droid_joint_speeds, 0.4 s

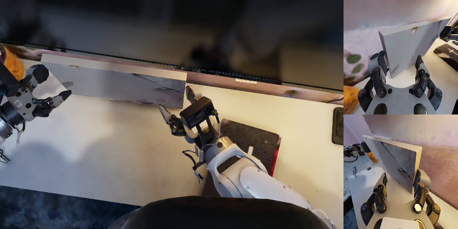R joints -70 -57 34 -111 -54 17 6, 411 43 208, 74 66 -13, 64 -75 -14, 74. L joints 98 -33 -84 -90 42 -38 16, 431 324 207, 73 -67 -16, -66 -75 12, 75. Camera 196 32 1031, 21 2 -98, 8 -100 0

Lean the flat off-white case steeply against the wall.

[0.00, -0.02, -0.01, 0.09, 0.02, -0.04, -0.04, 0.42, -0.05, -0.05, 0.05, 0.07, 0.06, -0.01, 0.02, 0.42]
